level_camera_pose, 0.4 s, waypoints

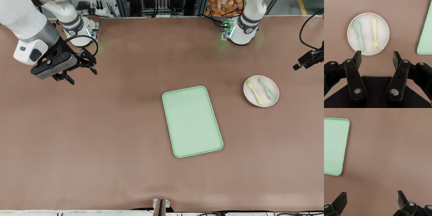R -297 559 319, 21 97 -12, -92 15 -36, 86. L 578 641 412, -22 97 -6, -93 -23 -28, 59. Camera 937, -2 94 34, 100 2 0
R426640330521597488408515464086 L644660353478597494407477472059

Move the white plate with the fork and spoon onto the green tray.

R445651335532593484414521453086 L655677363467593486413464467049
